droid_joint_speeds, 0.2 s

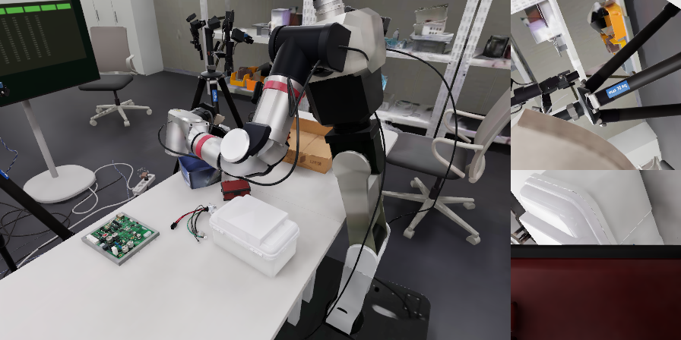R joints -35 -32 34 -94 -92 71 -44, 224 29 219, -32 82 -48, -43 -58 -69, 73. L joints -14 42 0 -99 -62 -60 103, 362 152 320, 33 -92 -22, 26 32 -91, 45. Camera -332 924 745, 46 -71 -53, -84 -54 0

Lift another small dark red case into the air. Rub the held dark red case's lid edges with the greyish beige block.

[0.15, -0.01, 0.32, -0.16, 0.74, -0.29, 1.81, 0.64, 0.54, 0.35, 0.15, -0.57, -0.55, 0.18, 0.19, 1.00]
